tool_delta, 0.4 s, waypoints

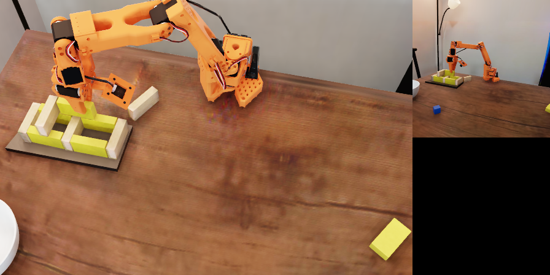R -194 629 455, -1 100 1, 24 -1 97, 14. Camera 700, 0 84 54, 100 0 0

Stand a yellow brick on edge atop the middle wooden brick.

R501500500501501500540
